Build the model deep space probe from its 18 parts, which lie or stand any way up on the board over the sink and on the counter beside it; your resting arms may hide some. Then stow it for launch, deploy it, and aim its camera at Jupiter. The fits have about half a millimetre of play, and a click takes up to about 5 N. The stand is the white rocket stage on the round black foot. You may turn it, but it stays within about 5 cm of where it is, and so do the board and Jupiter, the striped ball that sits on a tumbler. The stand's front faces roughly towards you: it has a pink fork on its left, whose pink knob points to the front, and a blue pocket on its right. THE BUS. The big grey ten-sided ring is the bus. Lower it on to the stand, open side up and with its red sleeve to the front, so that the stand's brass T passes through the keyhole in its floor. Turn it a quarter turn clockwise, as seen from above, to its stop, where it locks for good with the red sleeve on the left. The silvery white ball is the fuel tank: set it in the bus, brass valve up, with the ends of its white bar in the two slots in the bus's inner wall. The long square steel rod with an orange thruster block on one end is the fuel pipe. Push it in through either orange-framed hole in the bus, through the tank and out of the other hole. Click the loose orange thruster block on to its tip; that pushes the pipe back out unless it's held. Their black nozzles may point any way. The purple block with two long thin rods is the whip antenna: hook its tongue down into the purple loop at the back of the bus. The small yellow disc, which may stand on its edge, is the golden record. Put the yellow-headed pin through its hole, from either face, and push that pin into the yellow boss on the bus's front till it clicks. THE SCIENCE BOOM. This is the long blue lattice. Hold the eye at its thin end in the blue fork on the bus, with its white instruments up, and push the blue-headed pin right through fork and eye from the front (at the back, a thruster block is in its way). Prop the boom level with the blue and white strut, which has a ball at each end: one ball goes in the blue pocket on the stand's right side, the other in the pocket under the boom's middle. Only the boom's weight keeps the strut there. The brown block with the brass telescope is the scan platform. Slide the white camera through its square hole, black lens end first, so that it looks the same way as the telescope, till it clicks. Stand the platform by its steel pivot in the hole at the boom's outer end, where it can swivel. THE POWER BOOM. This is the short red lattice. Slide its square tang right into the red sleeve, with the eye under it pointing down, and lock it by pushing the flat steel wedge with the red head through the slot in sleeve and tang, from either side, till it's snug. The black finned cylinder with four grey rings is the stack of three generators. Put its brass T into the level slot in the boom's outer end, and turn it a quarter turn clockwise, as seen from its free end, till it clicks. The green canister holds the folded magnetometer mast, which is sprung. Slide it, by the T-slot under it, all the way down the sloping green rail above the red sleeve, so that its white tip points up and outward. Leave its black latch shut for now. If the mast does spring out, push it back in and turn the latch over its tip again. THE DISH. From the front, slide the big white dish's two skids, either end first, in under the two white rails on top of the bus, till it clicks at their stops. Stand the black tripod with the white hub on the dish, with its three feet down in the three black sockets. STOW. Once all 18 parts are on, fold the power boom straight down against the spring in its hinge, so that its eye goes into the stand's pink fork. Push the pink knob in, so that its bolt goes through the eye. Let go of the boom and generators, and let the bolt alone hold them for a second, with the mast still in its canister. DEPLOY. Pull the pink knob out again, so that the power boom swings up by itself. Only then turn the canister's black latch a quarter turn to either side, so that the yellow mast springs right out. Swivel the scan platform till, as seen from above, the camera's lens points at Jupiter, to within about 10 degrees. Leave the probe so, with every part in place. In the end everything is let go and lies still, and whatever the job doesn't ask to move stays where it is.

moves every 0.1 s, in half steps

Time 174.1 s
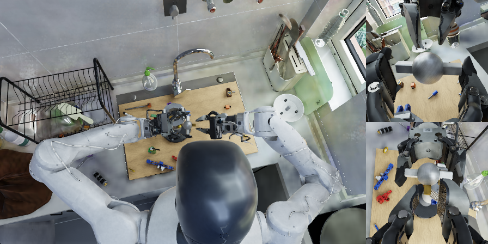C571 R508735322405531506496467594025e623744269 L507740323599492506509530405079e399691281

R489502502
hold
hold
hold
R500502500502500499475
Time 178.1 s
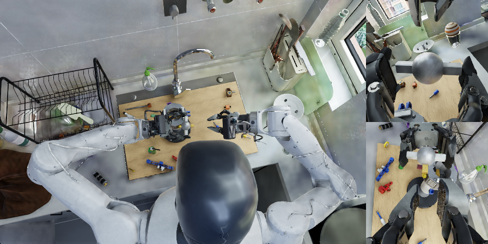C571 R517730321405531507494464593023e629738265 L504739322599490508510534406079e396692277

R413472476521486499500 L421472486520488497490
R397464474525484499500 L409466481524486497490
R405466472522482498500 L416466486520486495490
R420470477520486497500 L429472487516488495490
R456482490511492498500e475488532 L463484493510492496490
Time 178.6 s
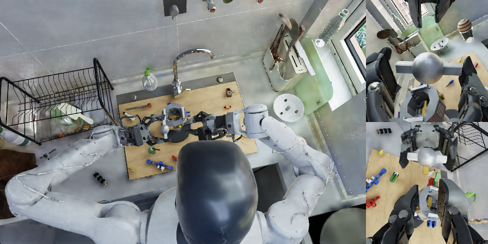C571 R497723316406533502483448584023e617740280 L485732318598486516521548415079e384695256

R484492493e496488509 L488492500
hold
hold
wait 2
R483506503
R466514502
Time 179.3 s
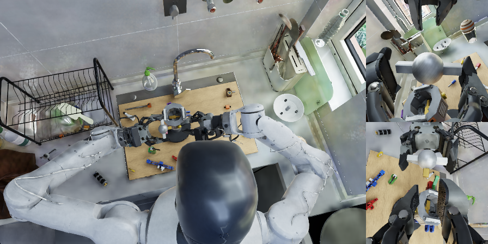C571 R494724317406533502483447583023e615739282 L484731318597485516522549416079e383696254

R457516496
R462514495499500498500
R470512497e485494514
R477508498e490492511
R481506500
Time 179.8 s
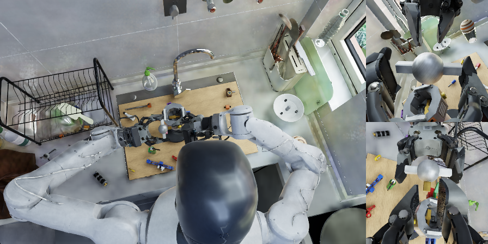C571 R487727316406534502483448584023e611740285 L484731318598485516522549416079e383696254

R480506498
R487502498
R496500498
hold
hold
